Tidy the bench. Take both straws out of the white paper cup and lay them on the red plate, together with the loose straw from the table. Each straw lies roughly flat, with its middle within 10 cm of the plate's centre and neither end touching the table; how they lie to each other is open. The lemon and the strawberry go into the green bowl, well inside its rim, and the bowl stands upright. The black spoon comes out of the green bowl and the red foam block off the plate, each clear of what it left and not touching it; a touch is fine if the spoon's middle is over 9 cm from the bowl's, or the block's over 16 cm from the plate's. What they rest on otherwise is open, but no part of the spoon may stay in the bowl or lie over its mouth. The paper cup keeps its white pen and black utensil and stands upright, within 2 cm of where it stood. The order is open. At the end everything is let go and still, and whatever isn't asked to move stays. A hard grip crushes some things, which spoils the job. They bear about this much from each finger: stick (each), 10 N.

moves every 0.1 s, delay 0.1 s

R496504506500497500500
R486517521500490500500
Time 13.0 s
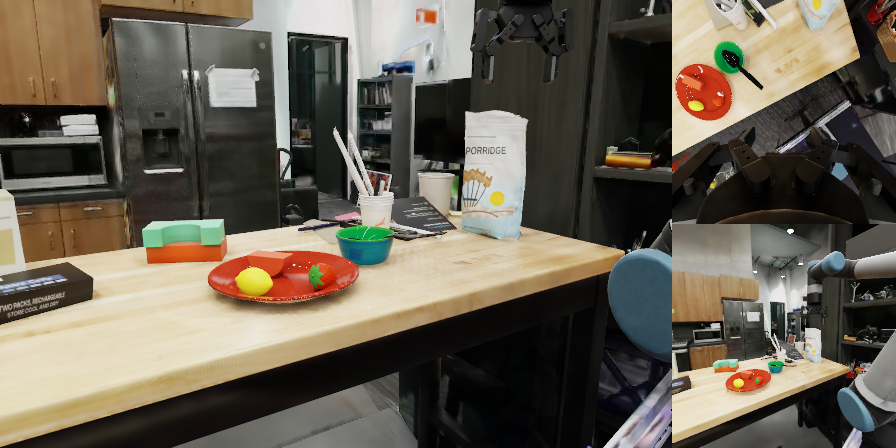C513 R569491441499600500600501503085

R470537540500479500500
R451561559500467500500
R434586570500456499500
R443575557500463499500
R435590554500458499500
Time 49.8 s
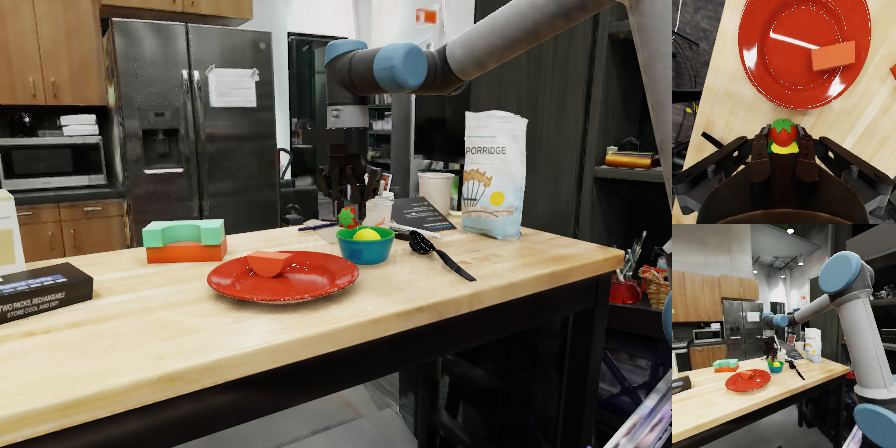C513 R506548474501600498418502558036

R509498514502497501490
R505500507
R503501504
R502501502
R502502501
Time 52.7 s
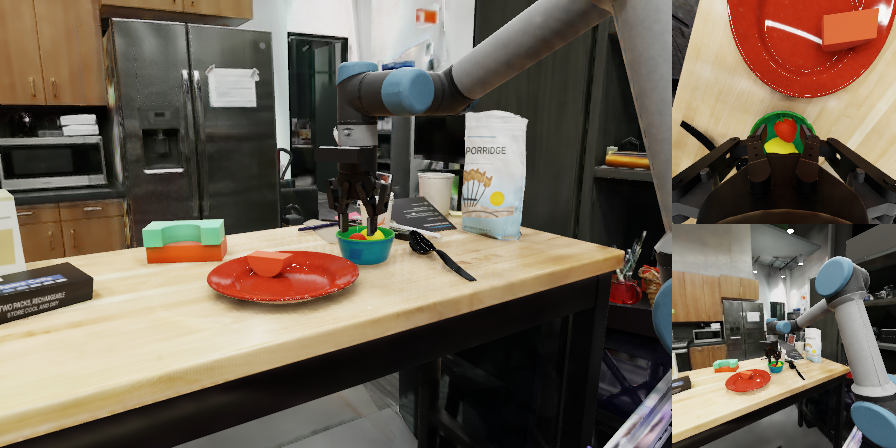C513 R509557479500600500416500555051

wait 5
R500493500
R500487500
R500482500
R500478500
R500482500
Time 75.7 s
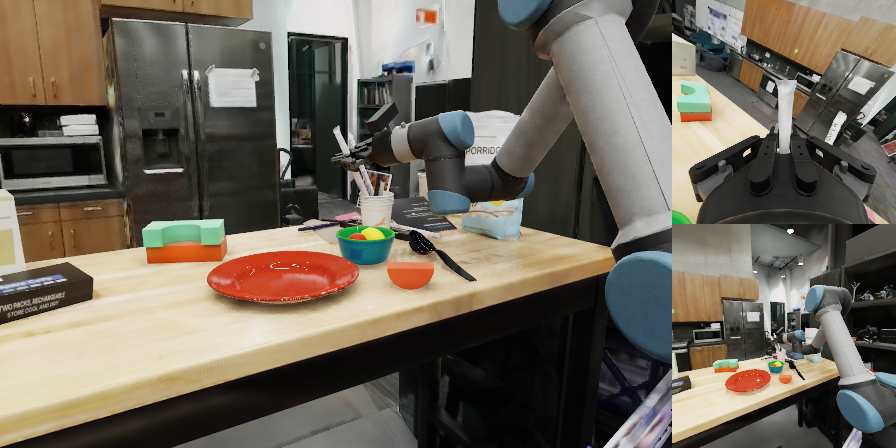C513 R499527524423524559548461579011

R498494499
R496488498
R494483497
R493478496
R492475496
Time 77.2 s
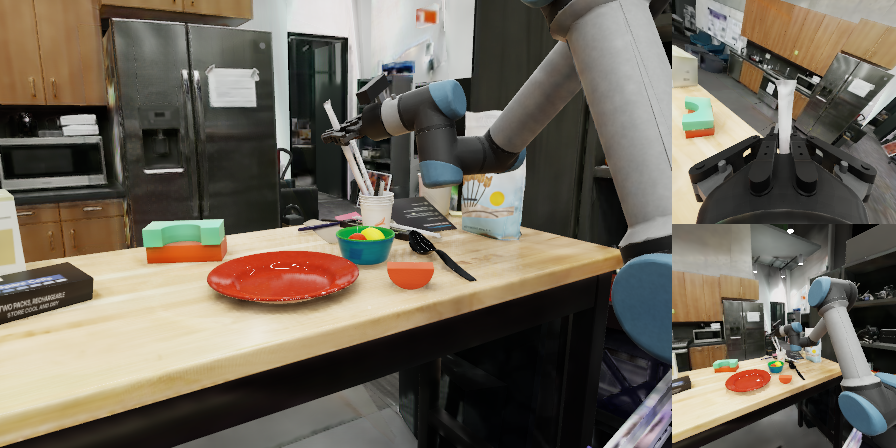C513 R494512522423525558548462579011

R492474494
R491474493
R491474493
R490474492
R490473492
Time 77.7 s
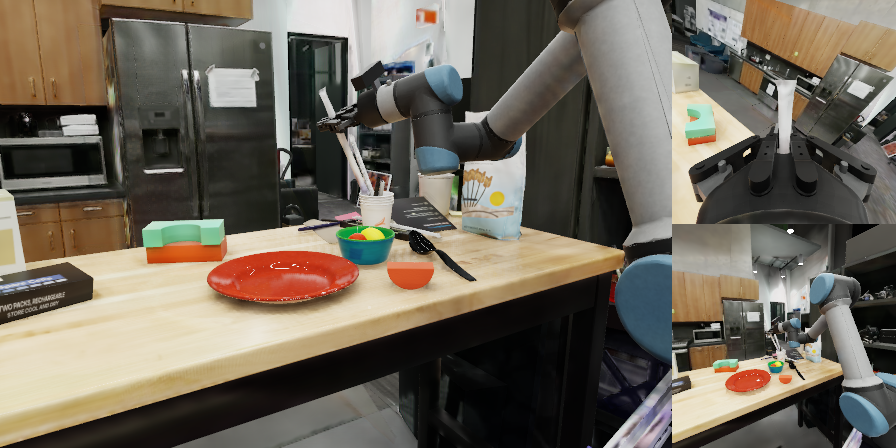C513 R492506520423525558548462579011

R491475493
R491475492
R491475492
R491475491
R491475491
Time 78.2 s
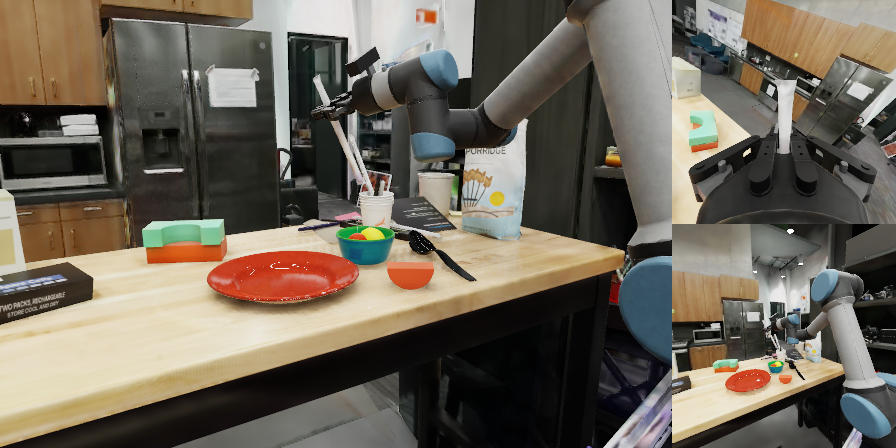C513 R489500518423525558548462579011

R491474490
R491474490
R491476491
R491476491
R491475491
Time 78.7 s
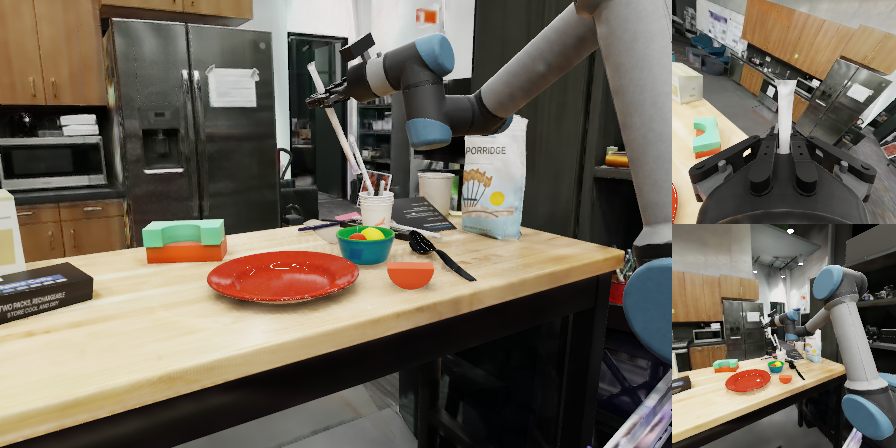C513 R486494516423525558547462579011

R491475491
R491474490
R491474490
R490474490
R491476491
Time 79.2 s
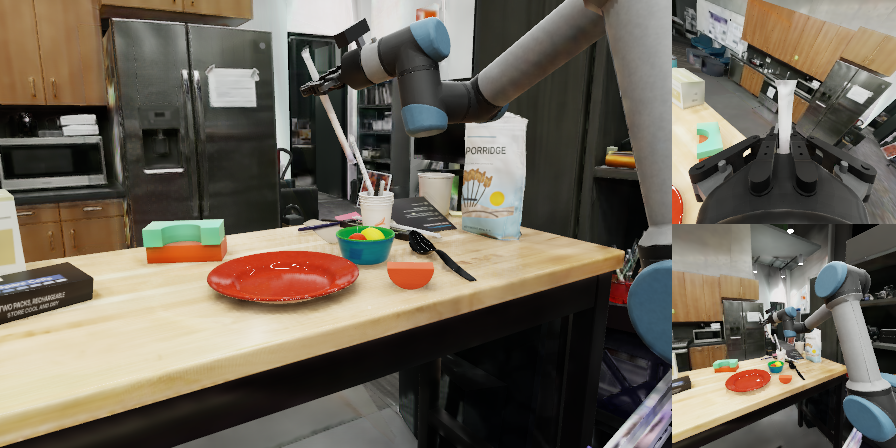C513 R483488514423525558547462579011

R493481493
R496486495
R498490496
R499492497
R500494498
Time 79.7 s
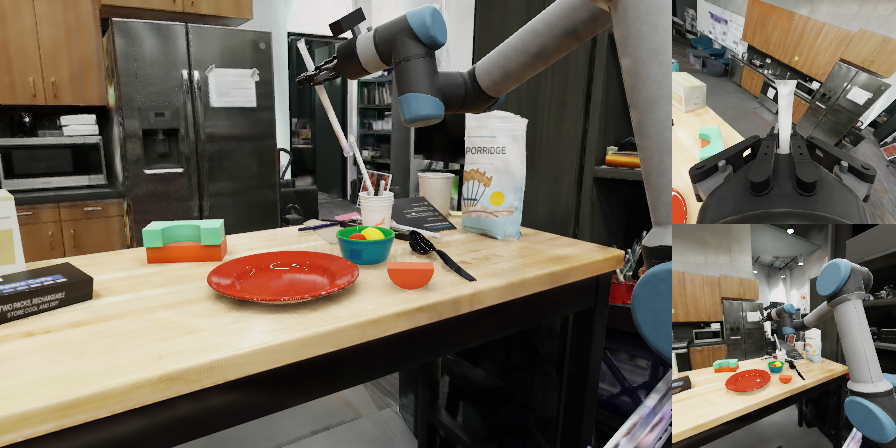C513 R482483512423525558547461579011

R500494498
R500495499
R500496499
R500498500
hold
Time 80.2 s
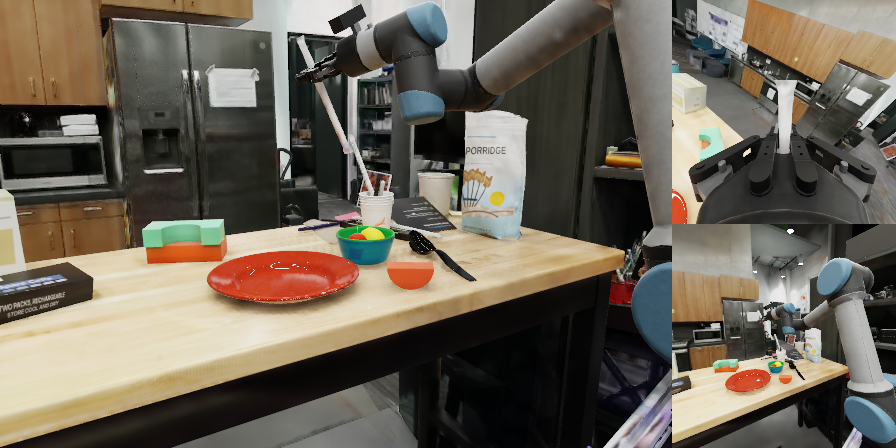C513 R482482511423524559548461579011

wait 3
R498504500499500500500
R493510499495500499500
R486521497490500497500
R477535494484501495500
R468549490477502493500
R460563483472503490500
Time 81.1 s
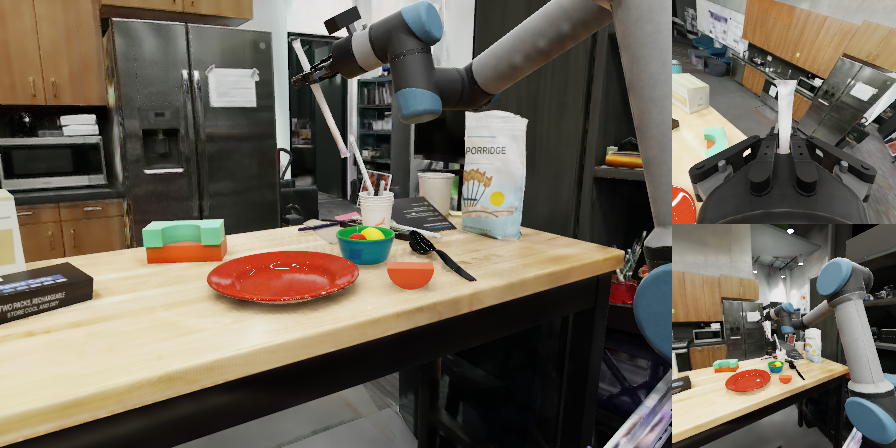C513 R479485511423530557547466581011

R455576475467504488500
R453587466463505484500
R453595455461506481500
R456600444460507477500
R462602434461508474500
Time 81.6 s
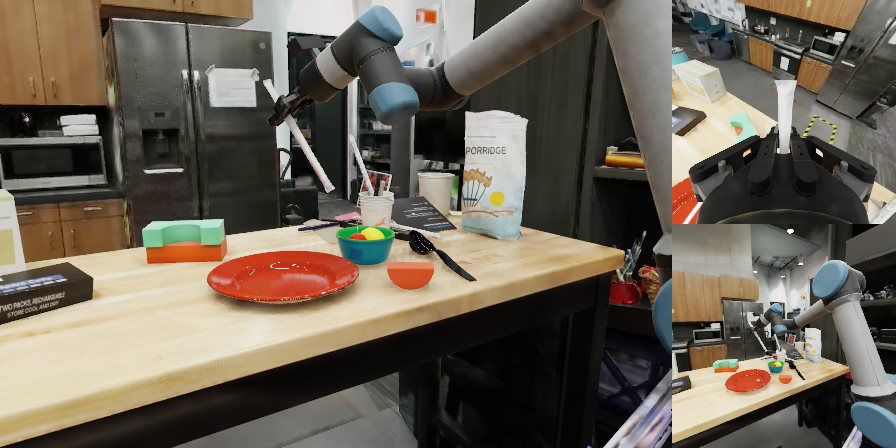C513 R466507502431557545548489587011

R469602425462509471500
R478598418465509469500
R486592413468509467500
R495584411472508466500
R502575413475508466500
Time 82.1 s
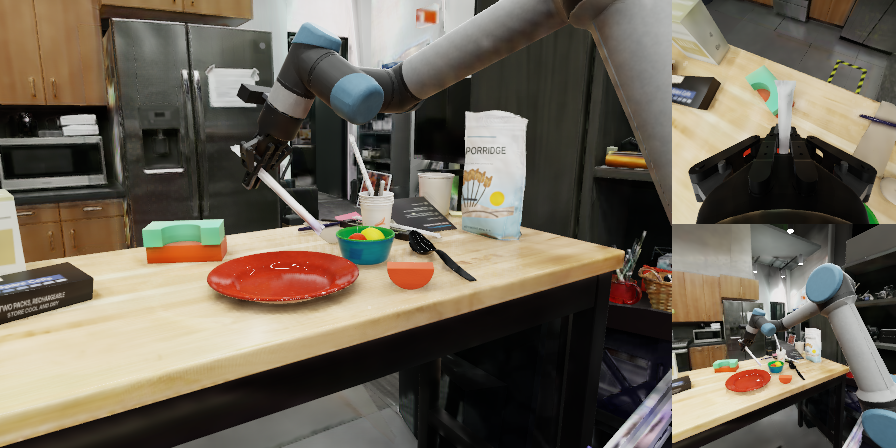C513 R457536480456587522555507583011

R509564417479507467500
R513553425483506470500
R514543435487505473500
R514533447490503478500
R511524461494502483500
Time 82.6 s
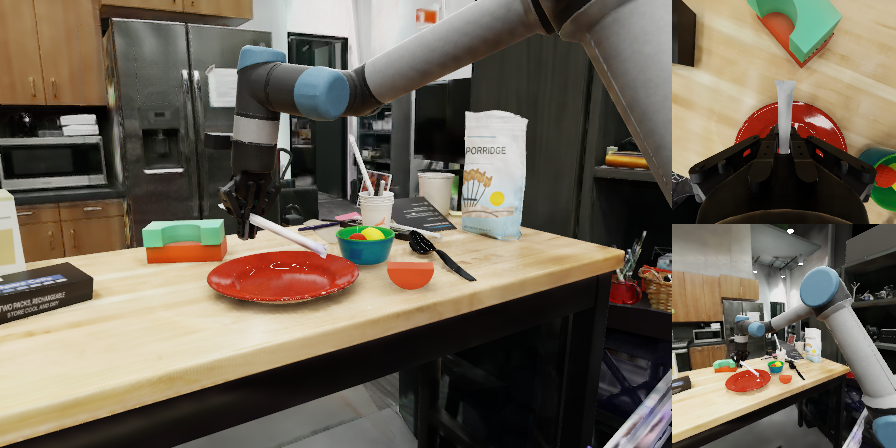C513 R459554456488599504563504578011

R508516475496501489500
R505511486498501493500
R503507493499500496500
R501506497
R501505498
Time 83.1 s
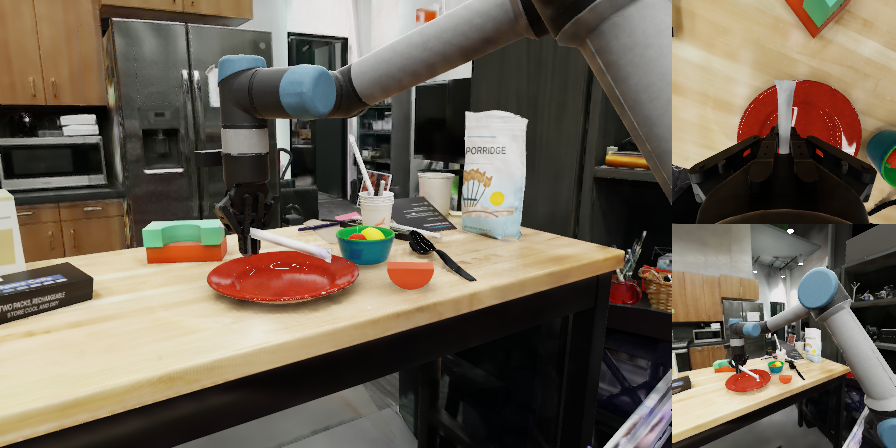C513 R461557449499600500564500577011

R500505499
R500504499
R500503500
hold
hold
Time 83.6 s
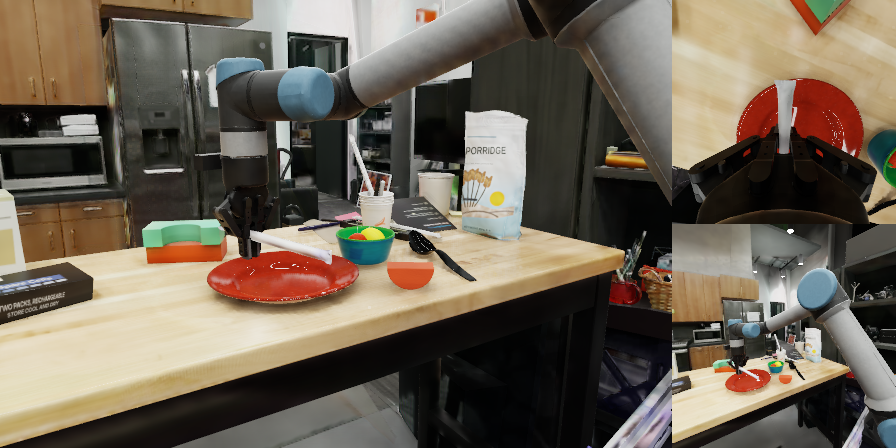C513 R461559448501600500564500577011

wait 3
R500505500
R500511500
R500517500
R501521500
R501523500
